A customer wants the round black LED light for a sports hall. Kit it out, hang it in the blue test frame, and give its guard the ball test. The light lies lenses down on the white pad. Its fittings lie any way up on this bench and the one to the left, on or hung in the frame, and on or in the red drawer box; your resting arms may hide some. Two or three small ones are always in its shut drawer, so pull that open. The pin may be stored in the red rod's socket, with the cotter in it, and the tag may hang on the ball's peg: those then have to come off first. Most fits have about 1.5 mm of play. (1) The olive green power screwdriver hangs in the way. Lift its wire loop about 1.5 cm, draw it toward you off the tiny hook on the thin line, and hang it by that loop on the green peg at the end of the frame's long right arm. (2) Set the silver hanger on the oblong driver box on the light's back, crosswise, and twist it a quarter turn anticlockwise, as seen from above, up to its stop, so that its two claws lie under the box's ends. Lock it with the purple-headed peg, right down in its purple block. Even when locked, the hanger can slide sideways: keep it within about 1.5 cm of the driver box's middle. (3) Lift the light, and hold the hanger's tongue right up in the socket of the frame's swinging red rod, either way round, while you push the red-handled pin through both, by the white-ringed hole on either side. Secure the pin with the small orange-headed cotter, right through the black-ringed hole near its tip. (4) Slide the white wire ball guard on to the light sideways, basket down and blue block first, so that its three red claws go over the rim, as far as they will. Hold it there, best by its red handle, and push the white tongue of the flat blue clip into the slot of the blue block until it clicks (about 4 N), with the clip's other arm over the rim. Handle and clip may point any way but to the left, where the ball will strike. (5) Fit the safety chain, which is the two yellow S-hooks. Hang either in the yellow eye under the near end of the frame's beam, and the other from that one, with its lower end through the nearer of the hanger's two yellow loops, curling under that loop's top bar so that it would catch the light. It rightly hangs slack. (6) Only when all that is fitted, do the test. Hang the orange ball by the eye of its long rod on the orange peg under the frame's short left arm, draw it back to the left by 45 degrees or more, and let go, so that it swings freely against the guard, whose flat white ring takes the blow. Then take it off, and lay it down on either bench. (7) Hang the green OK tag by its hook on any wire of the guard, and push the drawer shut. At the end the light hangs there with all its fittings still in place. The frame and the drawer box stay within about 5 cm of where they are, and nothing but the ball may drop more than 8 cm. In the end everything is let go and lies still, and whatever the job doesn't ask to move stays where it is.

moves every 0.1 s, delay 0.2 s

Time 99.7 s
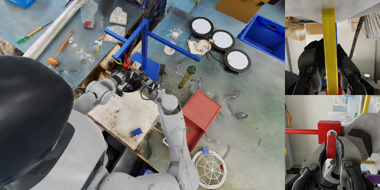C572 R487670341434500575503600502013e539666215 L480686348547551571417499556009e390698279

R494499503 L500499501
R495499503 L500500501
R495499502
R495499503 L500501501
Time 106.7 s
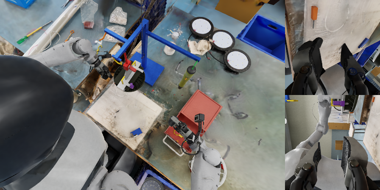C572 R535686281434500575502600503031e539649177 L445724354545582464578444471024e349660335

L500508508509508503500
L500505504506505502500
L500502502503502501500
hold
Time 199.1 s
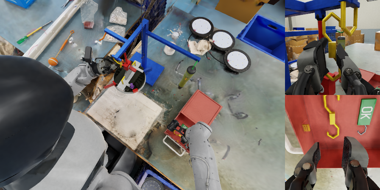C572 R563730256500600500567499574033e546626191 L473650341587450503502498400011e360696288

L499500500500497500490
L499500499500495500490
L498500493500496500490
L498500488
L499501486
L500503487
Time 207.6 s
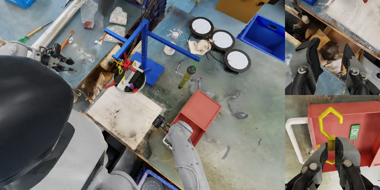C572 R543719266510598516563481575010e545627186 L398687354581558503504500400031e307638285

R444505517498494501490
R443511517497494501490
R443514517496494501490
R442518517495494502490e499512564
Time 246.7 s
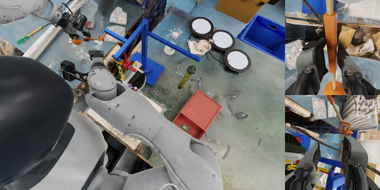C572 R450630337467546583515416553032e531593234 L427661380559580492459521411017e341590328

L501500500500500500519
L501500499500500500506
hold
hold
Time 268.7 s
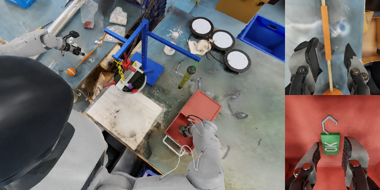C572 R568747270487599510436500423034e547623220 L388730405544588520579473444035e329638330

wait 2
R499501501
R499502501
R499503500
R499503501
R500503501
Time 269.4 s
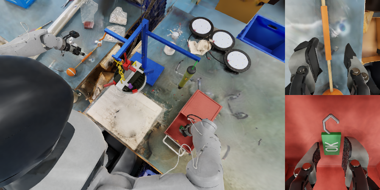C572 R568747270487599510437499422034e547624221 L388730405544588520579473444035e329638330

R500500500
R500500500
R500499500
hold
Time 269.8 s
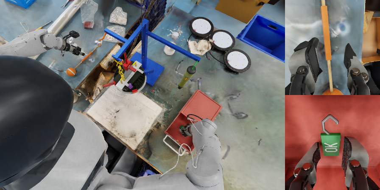C572 R568747270487599510437499422034e547624221 L388730405544588520579473444035e329638330

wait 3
R500499500500500500466
R500499500500500500466
R500500499500500500476
R500501499500500500476
R500500500500500500476
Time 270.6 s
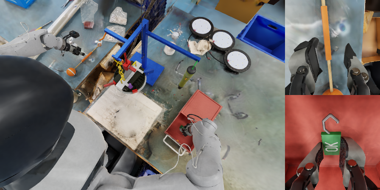C572 R568747271487599510437499422024e547624221 L388730405544588520579473444035e329638330

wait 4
R500493500
R500486500
R501483500
R501485500
R500492500
R500497501
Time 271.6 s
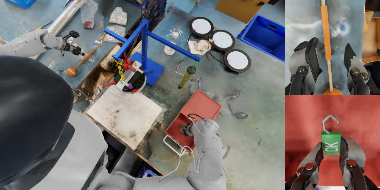C572 R568742270487599510437499422024e547621219 L388730405544588520579473444035e329638330

hold
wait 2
R500495500
R500489500
R500476500
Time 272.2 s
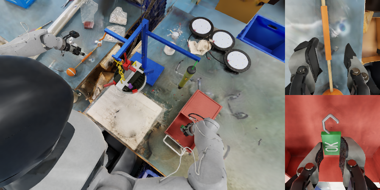C572 R568740270487599510437499422024e547619218 L388730405544588520579473444035e329638330

R501465500
R507460495
R513461487
R523474472e496484477
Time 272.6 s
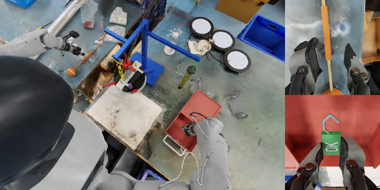C572 R568730269486599509437498422024e546614214 L388730405544588520579473444035e329638330

R529485463e497491478
R534494453
R536497453
R533500456
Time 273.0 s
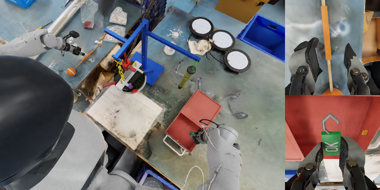C572 R577721257486599509438499422024e545609205 L388730405544588520579473444035e329638330

R529500461e500501496
R522500469e500497505
R521499473
R513500483
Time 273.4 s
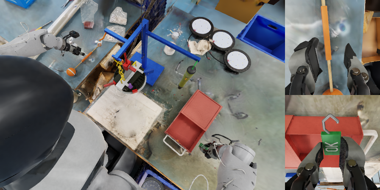C572 R589721241486598511437499422024e545611198 L388730405544588520579473444035e329638330

R508501489
R503501495e500497509
R502501498e500496509
R501501498
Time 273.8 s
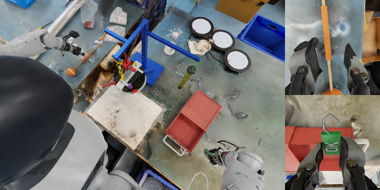C572 R593720234486599511437500423024e545611199 L388730405544588520579473444035e329638330

hold
hold
R501501499499499499490e500499500
R504503495497496497490e500499501
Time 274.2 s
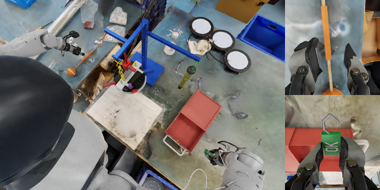C572 R594721234487599510437499423024e545610201 L388730405544588520579473444035e329638330

R508507490493492493490e500499503
R513509486490488490490e500499505
R517509486488484487490e500499507
R524507488487480484490e500498509
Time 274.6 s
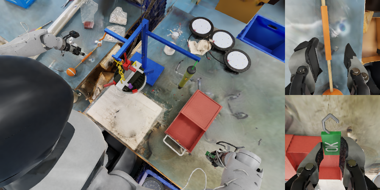C572 R597723230494600502443498418024e545610202 L388730405544588520579473444035e329638330

R529504493486477482490e500499510
R534500501486473480490e500499511
R535496514488469479490e500499513
R534493529490466477490e499498514
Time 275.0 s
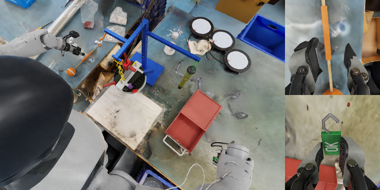C572 R609725225522596484470491405024e545610206 L388730405544588520579473444035e329638330

R529490545493464477490e499499514
R518488562496461478490e499500515
R505487577499459479490e499500515
R486489588502457482490e499500516
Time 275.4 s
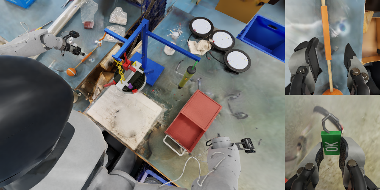C572 R624721238560579493515480403024e545609211 L388730405544588520579473444035e329638330

R467490594506456485490e498501516
R447491595509456488490e498501516
R428492590511457492490e498502516
R412492580513458496490e498502515
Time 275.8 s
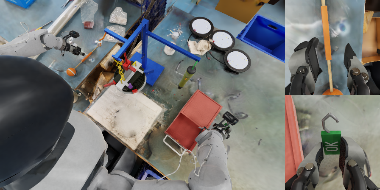C572 R618714275569559541565474428024e544609217 L388730405544588520579473444035e329638330

R401491567514460499490e498502515
R395490552514462503490e498503515
R394489538513465506490e497503514
R400487524512468508490e498503512
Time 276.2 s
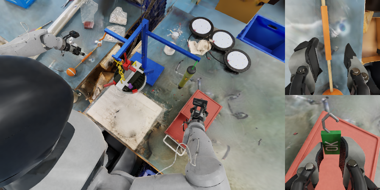C572 R581710307533543584594479474024e543610223 L388730405544588520579473444035e329638330

R407485512511472510490e498503511
R419484503510476510490e498503510
R431485498508480509490e498503509
R446488496506484508490e498503507
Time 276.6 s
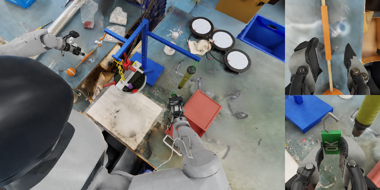C572 R541703316487527595598491515024e542611228 L388730405544588520579473444035e329638330

R461490496505489507490e499502505
R478494497503494504490e499501503
R490497498501497502490e500500501
R497498500
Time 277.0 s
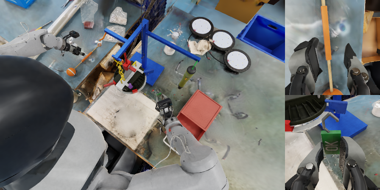C572 R521699315466517593594498535024e542612230 L388730405544588520579473444035e329638330

R499498501
hold
hold
hold
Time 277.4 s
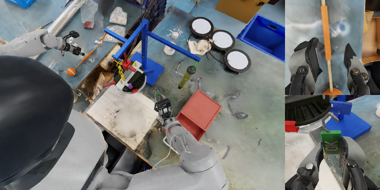C572 R520698314464516592593499536024e542612230 L388730405544588520579473444035e329638330

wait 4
R497504496498501500490
R494508493496502500490
R487519484490505501490
R482527477485507502490
R474535471481508503490
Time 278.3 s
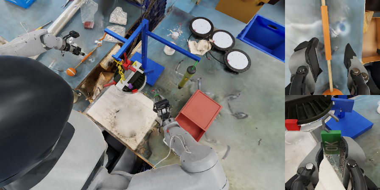C572 R518701312467520592594501534024e542611230 L388730405544588520579473444035e329638330

R470540470480510502490
R467542483482511498490
R465543496484511495490
R463541515488509490490
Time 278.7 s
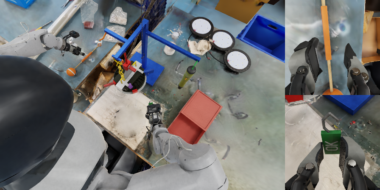C572 R510716303480543588598509518024e541612233 L388730405544588520579473444035e329638330

R463540528491508487490
R463532537500501491490
R465527539507495496490
R475520537516488502490
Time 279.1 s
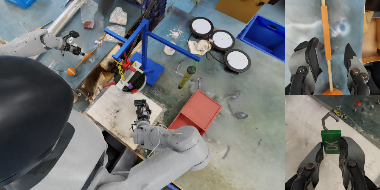C572 R498732311501557582600494503024e537625246 L388730405544588520579473444035e329638330

R477512537522481508490
R487510531522480508490
R490506529522480508490
R495497516512489505490
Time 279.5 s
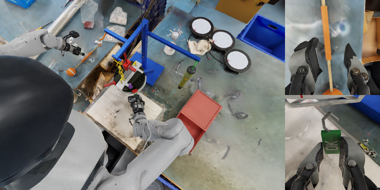C572 R487736327480532592597497522024e530641255 L388730405544588520579473444035e329638330

R500490505503497501490
R499486501
R502488501
R502494499
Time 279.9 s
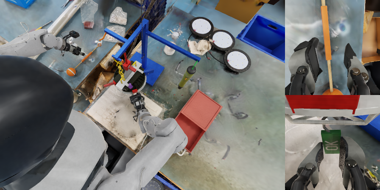C572 R484734333465516592593499536024e528648256 L388730405544588520579473444035e329638330

R502498499
hold
R502501499
R502501499
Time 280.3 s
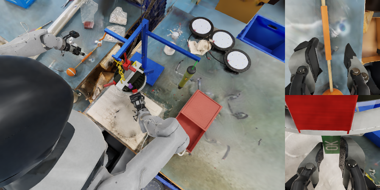C572 R484731333464516592593499536024e528646256 L388730405544588520579473444035e329638330

R502501499
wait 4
R500499502
R499498504501500500490
R503498506
R508498507
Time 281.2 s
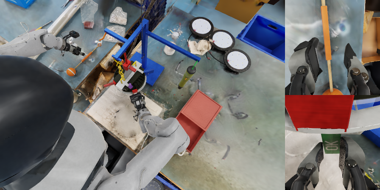C572 R485731333465516592593499536024e529646256 L388730405544588520579473444035e329638330

R510499506
R510500505
R508502504
R506503503
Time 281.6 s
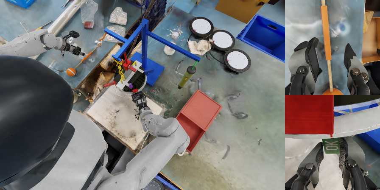C572 R487731336465516592593499536024e529646256 L388730405544588520579473444035e329638330

R503505501
R501507500
R499508499
R497507499
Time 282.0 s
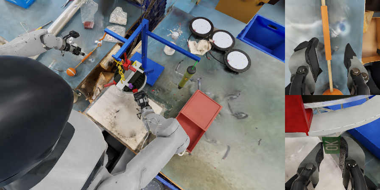C572 R490732337465515592593498535024e529646255 L388730405544588520579473444035e329638330

R497505499
R498502499
R498500500
R498500500
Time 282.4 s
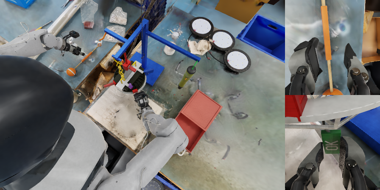C572 R490734337465516592594498535024e528648255 L388730405544588520579473444035e329638330

R498500500
R498500500
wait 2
R499502500
R499504500
R500505499
R500504500
R500504500
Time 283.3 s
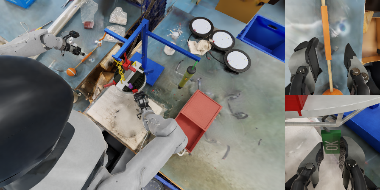C572 R490735337465516592593499536024e528649255 L388730405544588520579473444035e329638330

R500505500
R499507499
R500500500
R500500500500500500490
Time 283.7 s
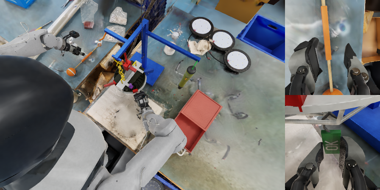C572 R490735337465514592593498536024e527650256 L388730405544588520579473444035e329638330

hold
hold
hold
hold
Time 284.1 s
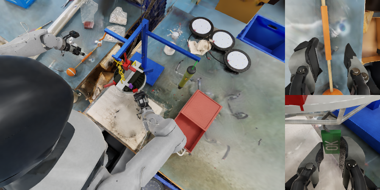C572 R490735338465514592593498536024e527651256 L388730405544588520579473444035e329638330

hold
R500501500500500500520
R500501500500500500520
R500501500500500500516
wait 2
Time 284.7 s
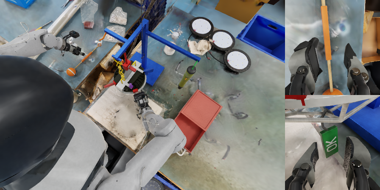C572 R490736337465514592593498536040e527651256 L388730405544588520579473444035e329638330

hold
hold
hold
hold
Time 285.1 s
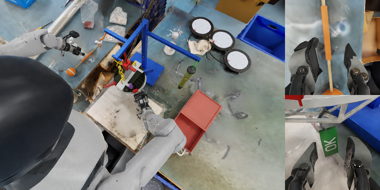C572 R490736337465514592593498536042e527651256 L388730405544588520579473444035e329638330

hold
hold
hold
hold
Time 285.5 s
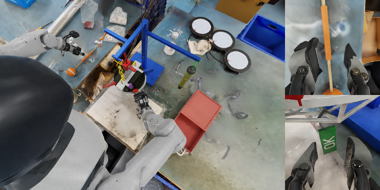C572 R490736337465514592593498536042e527651256 L388730405544588520579473444035e329638330

hold
hold
hold
hold
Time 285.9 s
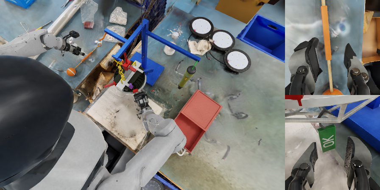C572 R490736337465514592593498536042e527651255 L388730405544588520579473444035e329638330

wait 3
R502499494
R505498488
R513495475496500499500
R519490465493501499500
R527482456480501499491
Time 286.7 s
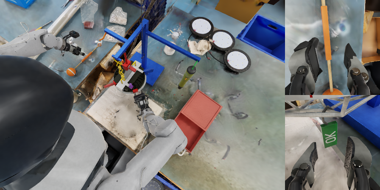C572 R490735333464515592593499537042e529648254 L388730405544588520579473444035e329638330

R532476451468501498491
R536465452465501497486
R536462453465501497490
R536464453467500496486
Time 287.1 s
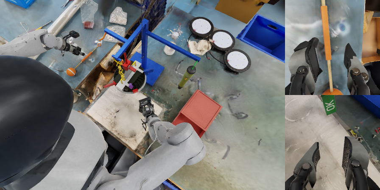C572 R499731314464547581593512535033e535624247 L388730405544588520579473444035e329638330

R536466453468499496490
R535472452472497494487
R535477452476495493491
R533486448480493493494
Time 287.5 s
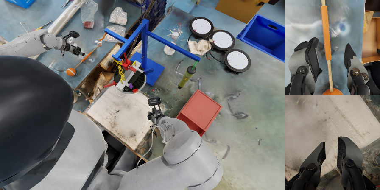C572 R512719291465581547593525526015e528593239 L388730405544588520579473444035e329638330

R533492449485490492500
R530500447490487492500
R529505446495485492500
R526512444501483493500
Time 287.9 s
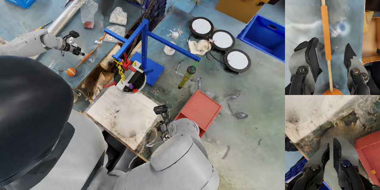C572 R525715269469593518591524533005e521583236 L388730405544588520579473444035e329638330

R523517444506481494500
R519518448507482496500
R516517454507484496500
R514514463506488496500
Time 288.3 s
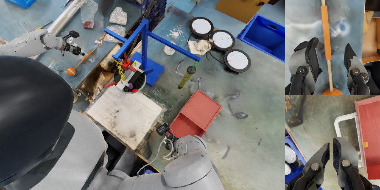C572 R536720246476596512580513559005e527584226 L388730405544588520579473444035e329638330

R510511470504491498500
R507507481502494498500
R506505488501496498500
R502502494
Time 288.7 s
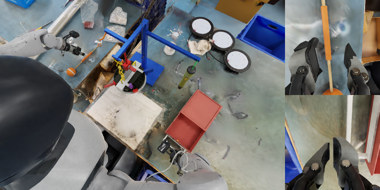C572 R541725232478596514568504574005e532587218 L388730405544588520579473444035e329638330

R501501497
hold
hold
R500506501
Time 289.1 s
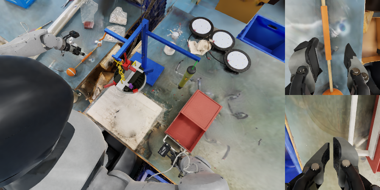C572 R542726229479597514565503576005e533589217 L388730405544588520579473444035e329638330

R499511502
R496524503501499501500
R495534504
R495535505
R495532507
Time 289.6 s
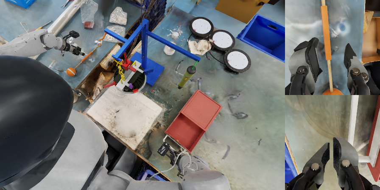C572 R542733230479597515565503576005e536593218 L388730405544588520579473444035e329638330

R501520509
R504510510
R513503518
R517501523
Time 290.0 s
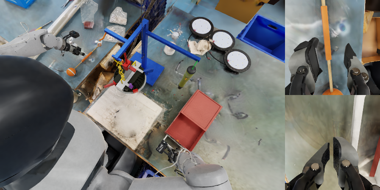C572 R541743233478596515565503576005e541603220 L388730405544588520579473444035e329638330

R523500529
R523500529
R524500530
R524500530
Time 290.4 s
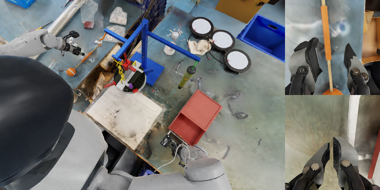C572 R548744241477596515565504576004e542606223 L388730405544588520579473444035e329638330

R524500530
R523500530
R523500530
R523500530
